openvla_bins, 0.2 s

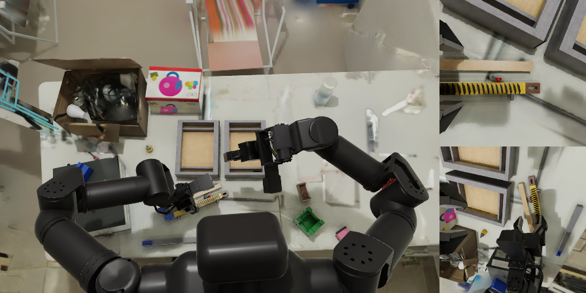R 38 32 1082, -61 19 77, -78 6 -63, 30. L -99 194 1270, 25 22 94, 39 87 -31, 65. Camera 1308, -1 -33 -94

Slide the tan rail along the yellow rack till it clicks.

128 128 128 128 128 128 72 129 133 140 128 128 128 157
